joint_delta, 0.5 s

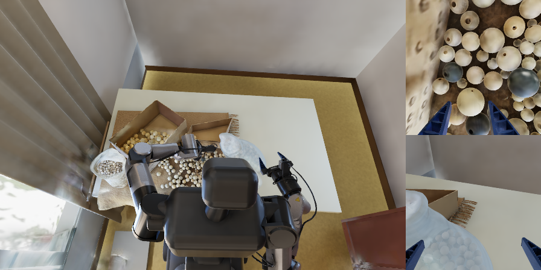R joints 30 -13 -29 -132 96 -46 32, 334 -305 236, 92 29 -28, 31 -95 2, 101. L joints -70 40 -85 -87 -127 -51 -84, 439 77 37, 33 -15 -93, -94 -13 -31, 37. Camera -102 42 1315, 46 0 -89, 2 -100 1

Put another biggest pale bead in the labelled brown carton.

L506488497525501513511499
